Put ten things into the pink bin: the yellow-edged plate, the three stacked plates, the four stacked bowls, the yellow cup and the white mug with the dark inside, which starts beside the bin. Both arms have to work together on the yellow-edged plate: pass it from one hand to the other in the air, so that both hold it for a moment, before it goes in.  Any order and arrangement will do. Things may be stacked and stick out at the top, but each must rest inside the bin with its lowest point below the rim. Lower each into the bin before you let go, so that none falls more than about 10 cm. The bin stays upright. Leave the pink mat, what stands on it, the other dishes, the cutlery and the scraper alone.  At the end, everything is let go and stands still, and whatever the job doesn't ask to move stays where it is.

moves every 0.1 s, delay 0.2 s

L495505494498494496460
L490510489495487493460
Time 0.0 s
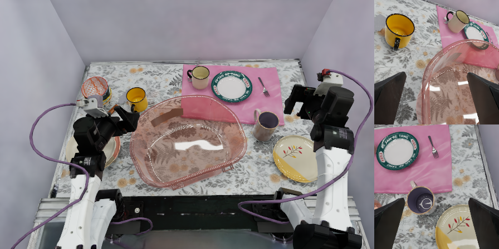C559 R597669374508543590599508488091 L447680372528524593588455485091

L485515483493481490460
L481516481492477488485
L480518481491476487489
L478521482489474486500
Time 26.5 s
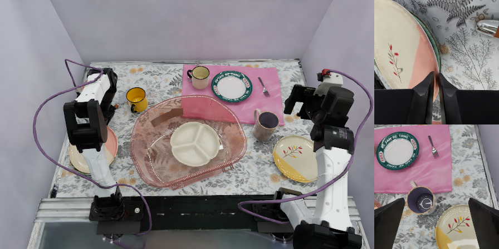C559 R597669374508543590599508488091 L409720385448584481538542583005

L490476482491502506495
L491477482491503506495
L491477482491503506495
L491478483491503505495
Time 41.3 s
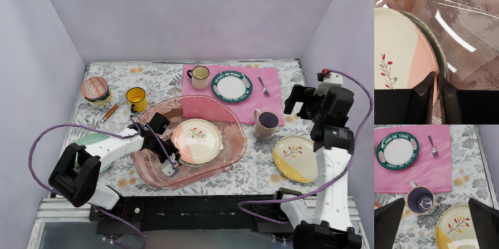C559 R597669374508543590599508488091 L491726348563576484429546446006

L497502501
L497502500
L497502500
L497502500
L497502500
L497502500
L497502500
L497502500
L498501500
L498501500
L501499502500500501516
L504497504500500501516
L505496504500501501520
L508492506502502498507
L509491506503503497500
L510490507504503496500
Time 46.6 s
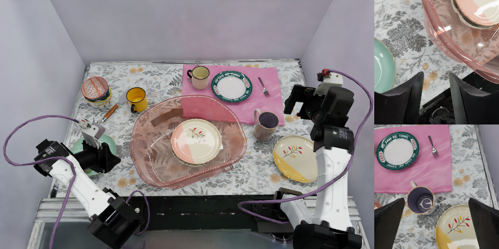C559 R597669374508543590599508488091 L437695338552558563585472455037

L480511502498477491500
L478512502498477491500
L475514502497477493500
L473515502496477494500
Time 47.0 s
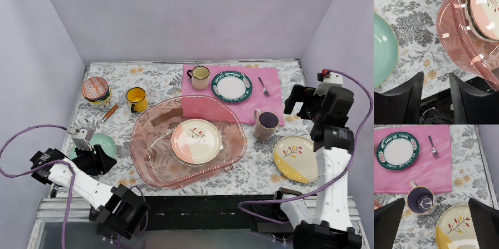C559 R597669374508543590599508488091 L432698337543558570589461478037

L472515502496477495500
L470516501496476495500
L469516501495475495500
L469517501495475495500
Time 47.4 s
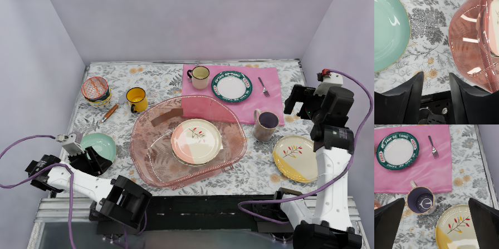C559 R597669374508543590599508488091 L426702336531560573588452503037

L468516500495475496500
L467517500495475496500
L466516499494475497500
L466516499494475496500
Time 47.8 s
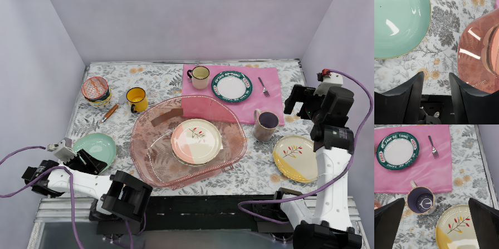C559 R597669374508543590599508488091 L420707336519565573579445528037

L465516499494474497500
L465517499494474497500
L465517499494474497500
L464516498494474497500
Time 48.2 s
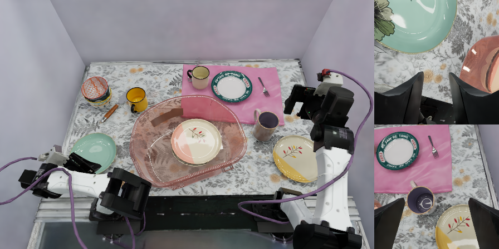C559 R597669374508543590599508488091 L412712335507572569562443554037

L463516498494473498500
L469511499496480501500
L471510499497482502500
L472508499497484502500
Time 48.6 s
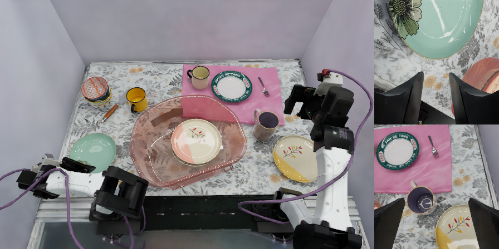C559 R597669374508543590599508488091 L407717334499578562544444570037

L473509499497485502500
L477506500499488503500
L479506501499490504500
L481505501500491505500
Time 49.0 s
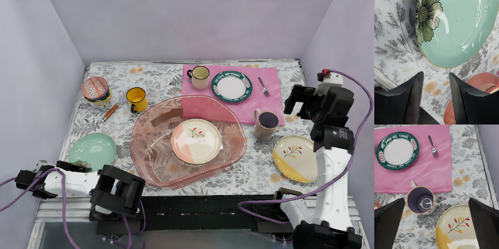C559 R597669374508543590599508488091 L402719333493582556530448580037

L480504501499492505500
L480505501499492504500
L480505501499492504500
L481503502500493505500
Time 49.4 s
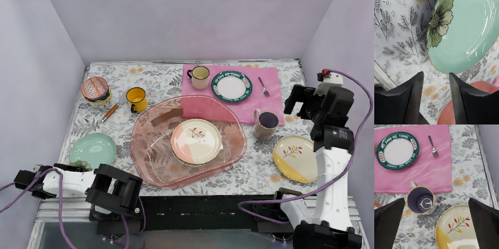C559 R597669374508543590599508488091 L399721332490585552520450584037

L483501503501496507500
L486499503502499507500
L488499504503501507500
L489499504503501507500
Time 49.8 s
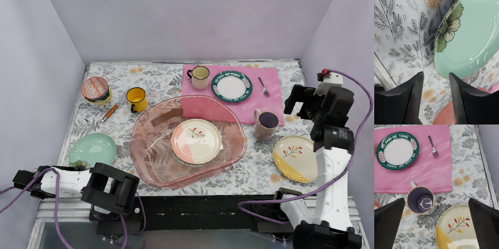C559 R597669374508543590599508488091 L397723332489587549512453587037

L489498504503502508500
L490498504503501507500
L493498503502501506500
L495498503502501504500
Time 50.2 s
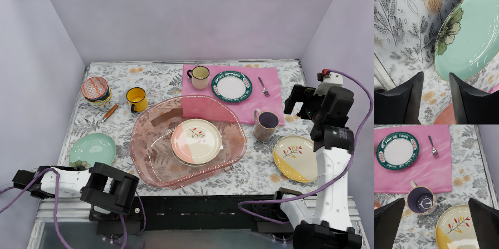C559 R597669374508543590599508488091 L395723332487586549512453587037

L498498502502501502500
L500499502
hold
hold
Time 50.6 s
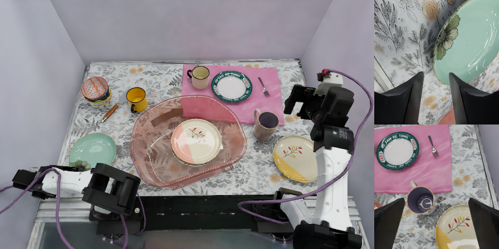C559 R597669374508543590599508488091 L394723333483585550515452586037

hold
hold
hold
L500508500499501500500
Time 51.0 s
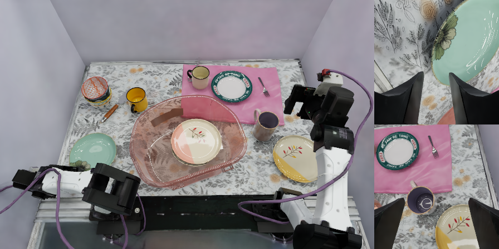C559 R597669374508543590599508488091 L394722333483584551515451586037

L499516501500500501500
R504509500495495499460 L499523506
R509519500490490497460 L498526511
R512528500484484496460 L495520513
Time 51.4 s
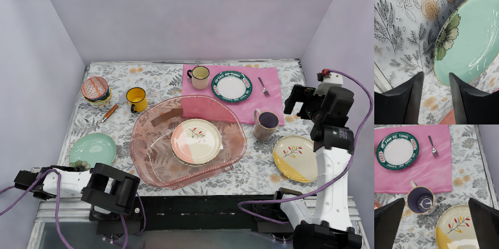C559 R597669374507543590599508488081 L395727333484585551515451586037

R512531498482481495485 L492516512500498503500
R508529497481477495489 L489509507499496503500
R506527494482475494500 L489505504499496503500
R506528494482474494500 L491503502498496502495
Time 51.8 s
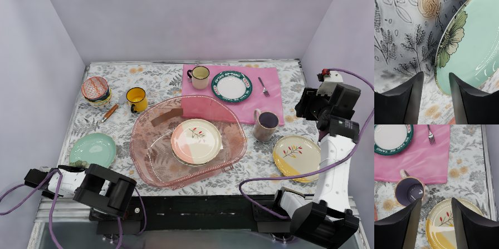C559 R603678375500556583600506496040 L397732336486584553518450585037

R506530493481475495500 L493502500498496502495
R506531492481475496500 L495502500498497501491
R507531491481475496500 L496502499498497500495
R507530490481475496500 L496502499498497500490
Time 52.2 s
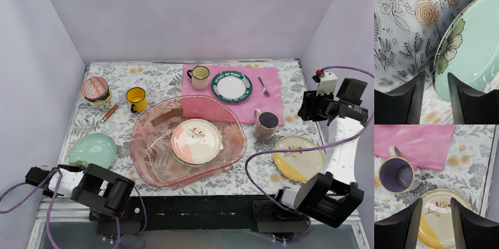C559 R608688375487572568598502517038 L395733337484583553518450585032

R507530489480476496500 L497502499498497500493
R508529489480476497500 L497501500499498501489
R510530488480477496500 L498500500499499501494
R512531486479478496500 L499500500500500500489
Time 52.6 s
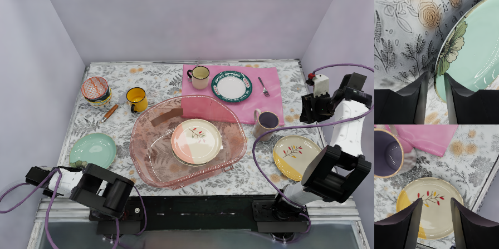C559 R612696375478583552594503535038 L395733337483584551517451586021

R513531485478478495500 L500500500500500500493
R514529485478478496500 L501500500500500500485
R514529485478478496500 L500500500500500500490
R513529483477478496500 L501501499499500500494
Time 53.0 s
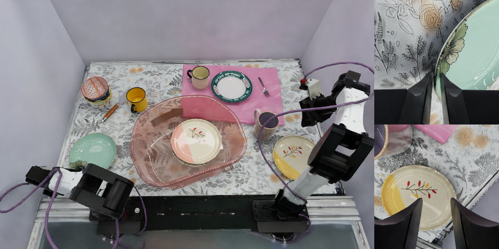C559 R617707376473592529584508554038 L394733338483584552516450585007

R513528482476478496500 L501502498499500500494
R512526482476478497500 L501493498500500500494
R510523483478479498500 L502486498502500500494
R506517483481482499500 L503482498
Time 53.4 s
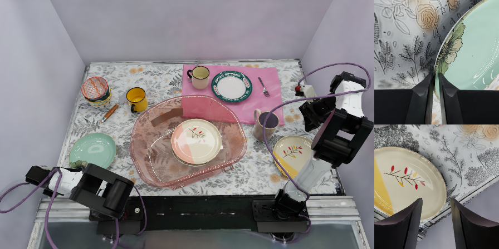C559 R623716375474596510575513564038 L394733338483583552516450585006

R504511482483485500500 L504479499505501499495
R502506484486488500500 L504478499506500498496
R501504485487490501500 L503479499507500498496
R499504485487491502500 L503478502508501499497
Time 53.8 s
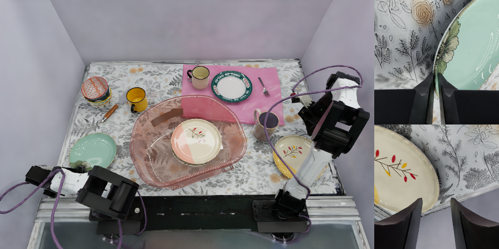C559 R627724374477597494566520572038 L396730338483583554516448584004

R498503485488492502500 L503477504508502500497
R497503486488492502500 L503475506510503500497
R496502485488493502500 L502473508511503500497
R496501486489493503500 L501472510513503500497
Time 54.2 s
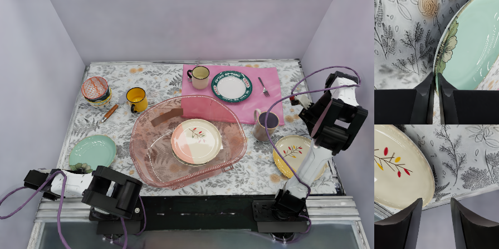C559 R629726374479597487562523575038 L397729336483583554513448584003

R495500486490495503500 L500473512512504501497
R493497486491496503500 L499474513512504502497
R492496486492497503500 L498475514511504502497
R492495487492497503500 L497475514511504503497
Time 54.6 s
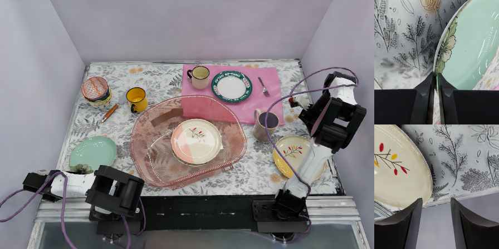C559 R630728374480597483559525576038 L398728334485582554511447584003

R492495487492497503500 L496475514512503503497
R492496488493497503500 L496475514512503503497
R493497489494498503500 L495477514512503503497
R495498491495499503500 L497480514511503502497
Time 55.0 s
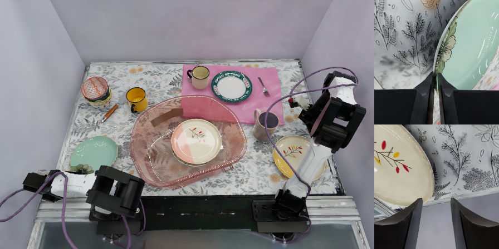C559 R630727373480596481558527577038 L398727334485583554511447584003

R497499494497500502500 L500486513510504500497
R499500497 L503491511508503499497
L504495508506503499497
L503497506504502499497
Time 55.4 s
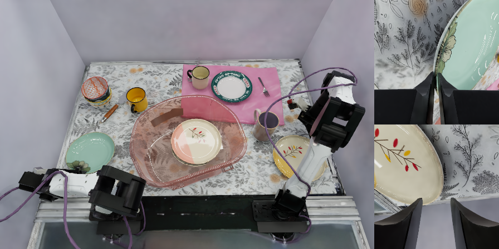C559 R628727371478594475556533576038 L397723336483578560514442580003

L502499503
L501500502
hold
hold
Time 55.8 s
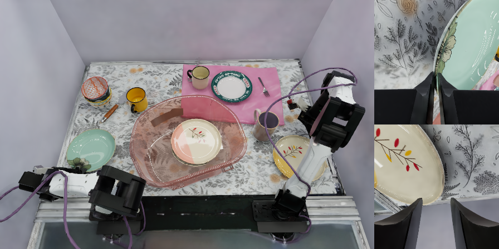C559 R628727371478594475556533576038 L397722338485576563515439578003

hold
hold
hold
hold
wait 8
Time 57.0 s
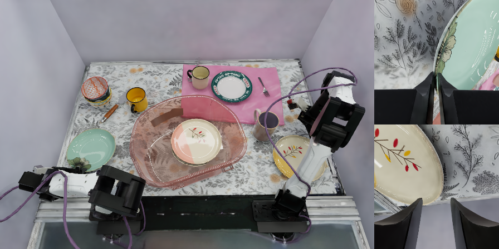C559 R628727371478595476556533576038 L397722338485576563515439578003

R497507502501500498500
R496515505501500497500
R496522503501501497500
R496523503502500497500
R497522501502501497500
R498519501502501497500
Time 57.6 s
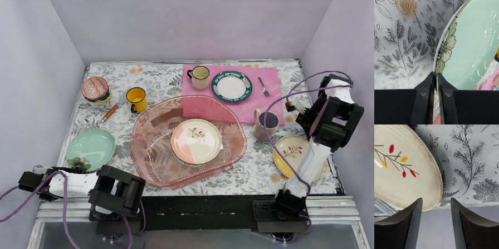C559 R627732370478594475556533576038 L397722338485576563515439578003

R500510504502501497500 L507488502501500499497
R501504506502500497500 L514475504502502498497
R500503505502500497500 L516471504503502498497
R500503505502500498495 L520462507504503497497
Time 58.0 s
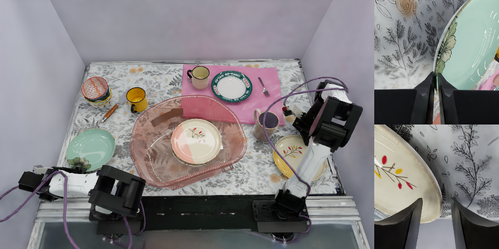C559 R626737369478594475556533576038 L398721338485576563515439577003

R500503504502500498495 L524458508505503495497
R499502504 L530454510505504493497
R499502502 L527462509505503493497
R498502502501500499494 L530463509506503493497
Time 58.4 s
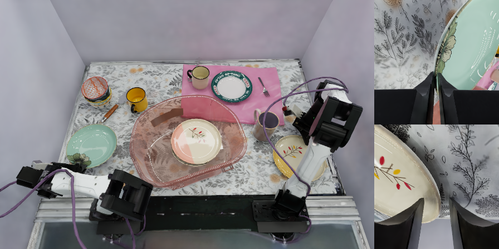C559 R627737369479595476557531576034 L402711339486575564518438576003

R498502502501499499494 L534464509506504492497
R498501501 L537458510506505492497
R497501499 L531463509506504494497
R496501499500500501494 L535467509506504494497
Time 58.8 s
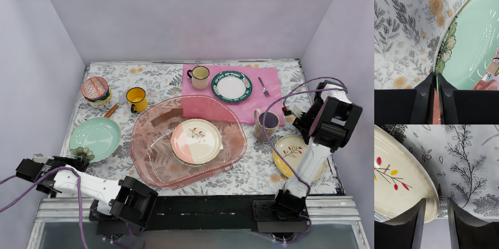C559 R627737370481595477557530577028 L407703340490574566520436574003

R496501499500500501494 L540472508505504494497
R497500498499501501495 L546471509504505495497
R497500498 L535475506503502496497
R497500499499501501493 L532480504501500497497
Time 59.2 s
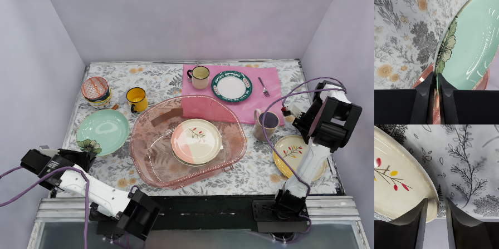C559 R627737370482596477557529577023 L417695343497571570524432570003

R497500499499501501493 L530486504500498498497
R498501499500500501495 L534487505500499501497
L523486506502497503497
R499501501501500501493 L516487511503493504497
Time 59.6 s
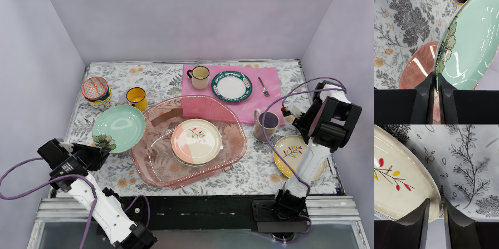C559 R626737369482595476557530576017 L432690343507570571529431566003

R499501501501500501493 L511487517505488505497
R499502501501500501494 L516486521507489507497
R500502502501500501495 L510482523510488505497
R500502502501500501485 L505483530512483504497
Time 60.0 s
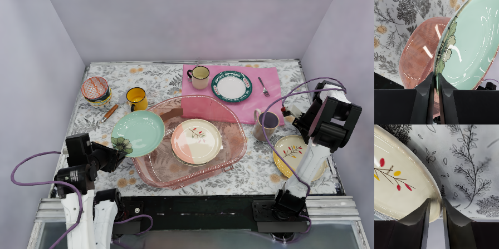C559 R626737369481595476557530576015 L446692340516575564539436566003

R500502502501500501485 L506485537514481503497
R500502502501500501486 L518485538515485504497
R500502502 L516485534514487502497
R499502502 L517487536515487501497
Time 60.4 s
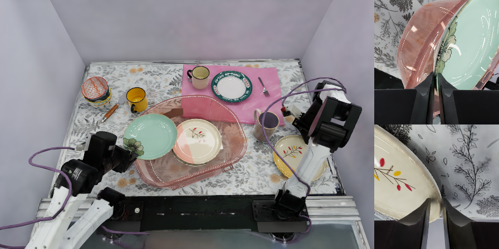C559 R626737369481595476557530576015 L457694339517578560547440565003

R500502502 L519488539517487499497
R500502502 L527491539518489500497
R500502502 L525490535517491499497
R499496501 L526494535516492498497
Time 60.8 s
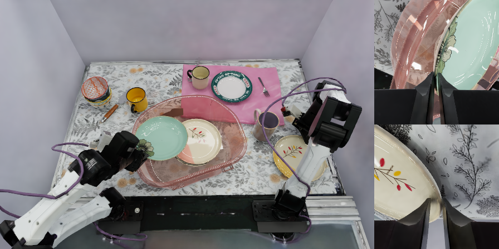C559 R626737369481595476557530576015 L464696341515580558549443566003

R499490501 L526495536516492498497
R498485500 L531498537517493498497
R498484500 L526494534517493498497
R497474498502500501490 L527497533517494497497
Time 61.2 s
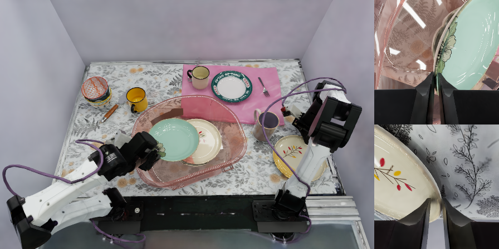C559 R626737369481595476557531576014 L474702342515582556553446565003

R495464496504500502490 L527498533517494496497
R494455494505500502490 L532503534517495497497
R495458494504500502490 L526500533516495497497
R494458492503500502492 L523503532516494497497
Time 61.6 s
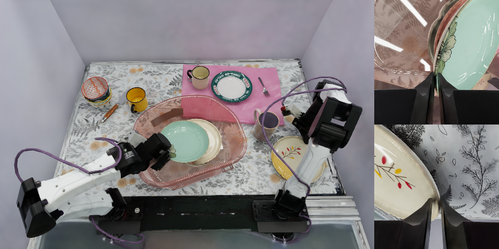C559 R624734368478595476556532576009 L483708344517583554556447563003

R494461491502500503494 L520502531517494495497
R494460491503500503494 L521504530517494495497
R496458492503500502495 L519505528516495496497
R497461492503500501495 L515498528516494496497
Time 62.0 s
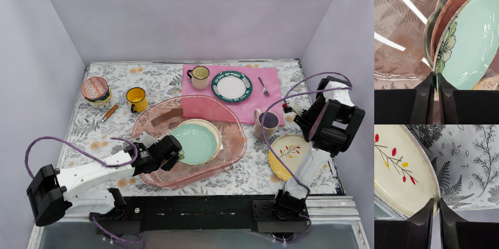C559 R621727366476595479556532577005 L490716345518583553559448562003

R498465493 L509498526516494497497
R499469493502500501497 L502500523514493499497
R500471494 L498501521514493500497
R500471493 L495502520513493501497
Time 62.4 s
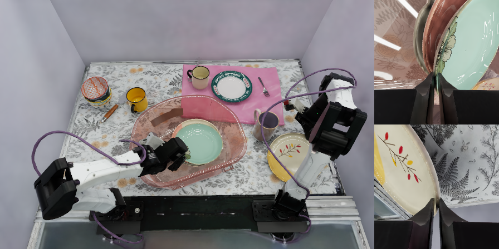C559 R620721365474595480555531577004 L496719347522581555557444560003

R500469492 L493504518512493502497
R499468490501500500497 L492505517511493503497
R499468489 L491507516510493504497
R499470487 L490507515510493505497
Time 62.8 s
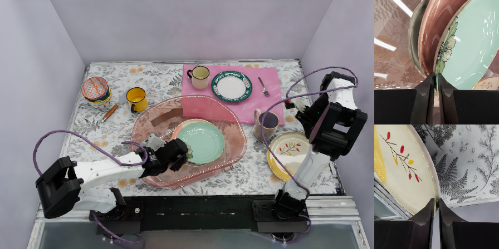C559 R619719366473595483555530578004 L498721348525579557555440558003

R499472488 L489505514510493505497
R500475488 L488504513509494505497
R500476488 L487503512509494506497
R500476488 L487503512508494506497
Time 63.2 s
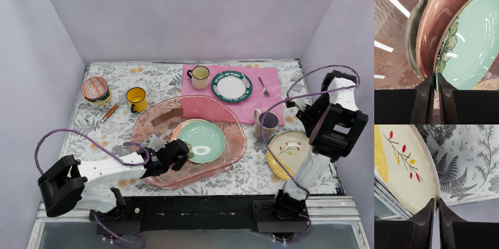C559 R619717366473595484555529578004 L498722349525578558554439558003

R500476488 L486502512508494506497
R499478487 L487502511508494506497
R497483485496500502497 L487501511507495506497
R496491484494500503497 L487500510506495506497
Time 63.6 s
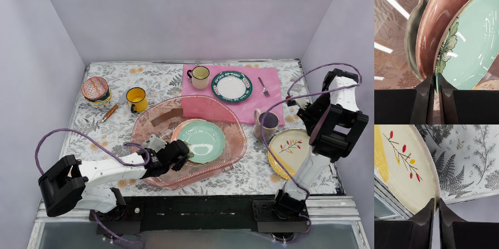C559 R619714367475596486555526580004 L498722349525577559553438558003

R497497486494500503497 L488500510506495505497
R497500488494500503497 L489500508505496505497
R496501489494500502497 L491500506504497504497
R495501489494500502497 L493499505503498503497
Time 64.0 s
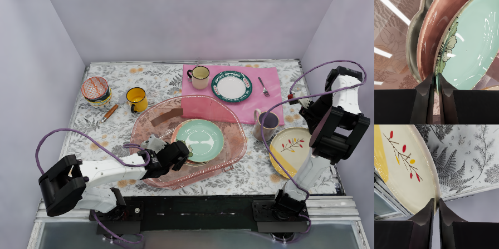C559 R620711366475596488555525580004 L497723351522575562553437557003

R495501489494500502497 L495499503502498502497
R495501489494500502497 L496500502
R495500490494500502497 L498500500
R495500490494500502497
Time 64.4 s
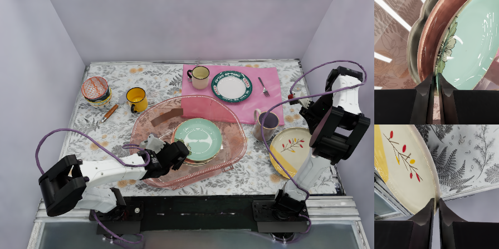C559 R620711366475596488555525580004 L496722352519574565553437556003

R495500489494500502497
R496500489494500502497
R496500489494500502497
R496500489494500502497
R495500490495500503497
R495500490495501503497
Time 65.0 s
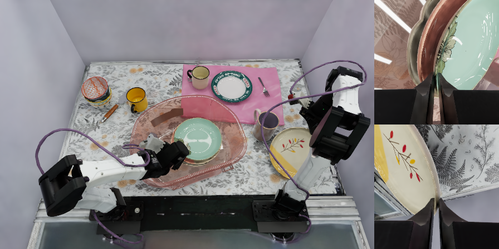C559 R620711366475596487555525580004 L496722352519573565553437556003

R495499490495501503497
R494499490495500503497
R494498490495500503497
R494498490496500502497
